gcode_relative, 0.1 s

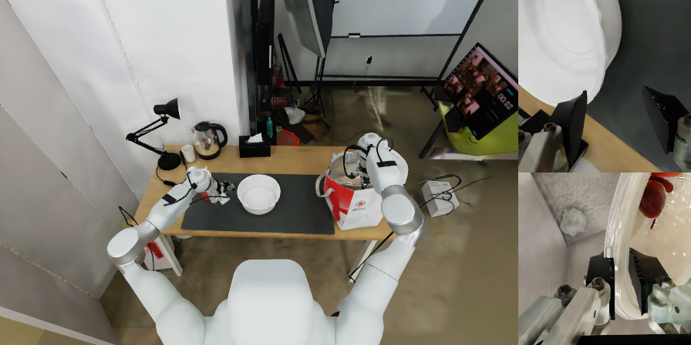R 632 -471 209, 8 -21 -97, 99 -12 10, 10. L 668 173 131, 40 -34 -85, -35 80 -49, 44. Camera -113 9 1161, 67 1 -75, 0 -100 -2

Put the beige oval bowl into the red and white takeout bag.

T1 G91 G1 X1.0 Y1.1 Z-20.2 A0.2 B0.1 C-0.7 S0.0
T2 G91 G1 X-3.6 Y9.6 Z1.5 A-4.2 B1.0 C3.8 S52.0
